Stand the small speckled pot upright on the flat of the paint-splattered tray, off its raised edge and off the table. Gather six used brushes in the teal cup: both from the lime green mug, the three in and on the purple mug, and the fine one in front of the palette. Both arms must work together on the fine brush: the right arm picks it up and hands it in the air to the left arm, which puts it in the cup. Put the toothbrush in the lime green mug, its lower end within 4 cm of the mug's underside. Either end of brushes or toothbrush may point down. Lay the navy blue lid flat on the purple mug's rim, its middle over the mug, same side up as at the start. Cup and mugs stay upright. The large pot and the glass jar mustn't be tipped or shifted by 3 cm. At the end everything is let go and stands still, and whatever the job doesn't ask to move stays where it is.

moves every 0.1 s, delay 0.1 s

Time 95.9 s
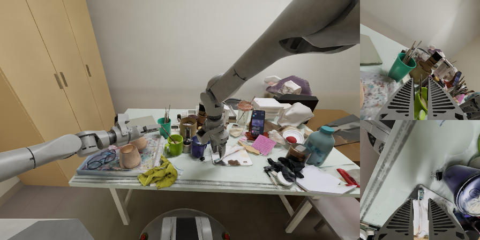C531 R549635388520597513448499585037e572500323 L470611414563528572569436465033e387546281 E500530

R498500499 L501503499
R498500499
hold
hold
hold
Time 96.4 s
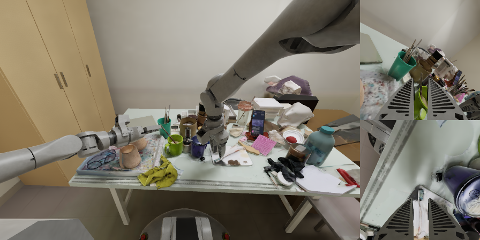C531 R549636388520597513448500585037e572501323 L470611413563528572569437465033e388547282 E500530

R503514502 L504502505
R507529504 L509504510
R505525502 L508502508
R502517500 L509503508
R501513502 L510504511
R501511502e505514502 L513505513
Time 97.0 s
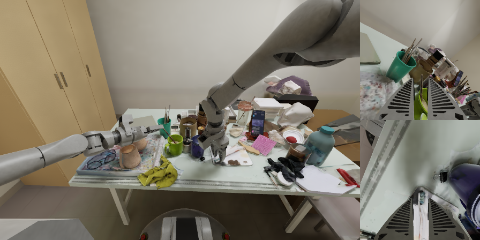C531 R552645389520597513448500585037e573507325 L474614418563529572569437465033e390550285 E500530

R500507501e505511501 L513504514
R501503500500501500463 L509502508499500500467
R500501500500501500463 L504500503499500500467
R499500501500501500483 L501499501500500500486
R498500501500501500487 L501499500500499500495
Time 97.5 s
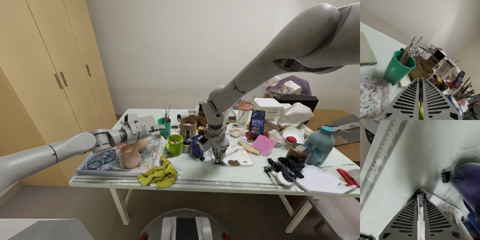C531 R552646389520597512447500585014e574510325 L477615421563529572569437465006e393552289 E500530

R497500501500500500487 L500500500500499500496
R498500500500500500487 L500500500500500499495
R497494501500501501490 L495487500
R495487501 L492474500500500501495
R494484502500501502490 L492463501501499505495
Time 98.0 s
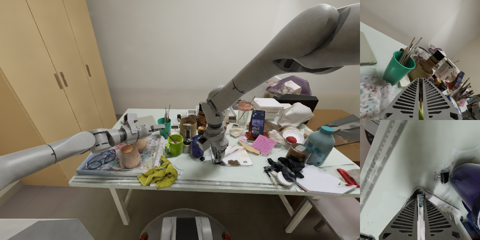C531 R551645390520597512448500585014e574510325 L477612421563529572569436465006e392550288 E500530

R494484502500501503490 L495461501501499508495
R495488501 L498469500501500506495
R494488501500501502490 L500469500501500507495
R493487500 L501469499501499509495
R495487501500501502490 L502466500502500508495e496489496
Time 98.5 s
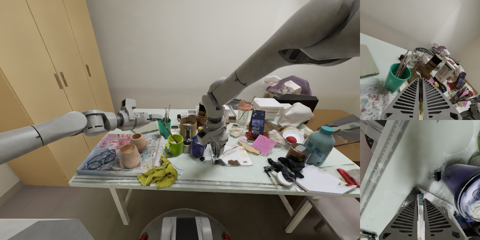C531 R549639390517598512450498586014e575506324 L475596421557537573578447466006e388541286 E500530

R497492500 L501480500501500504495e498497497
R497493500 L502491497500500504495
R495493499 L503490497500500504495
R495493500499500501490 L502482500501500504495
R496494500e504501499 L501485500501500503495
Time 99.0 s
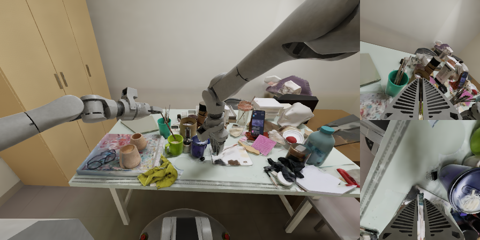C531 R548636391516598512450498587014e575504324 L476588421555540573581453466006e387538285 E500530

R496495501 L501487500501500502495
R500497500500501501490 L500490500500500502495
R500498500 L500491500500500502495
R499497500 L501490500501500502495
R498496501 L502490500
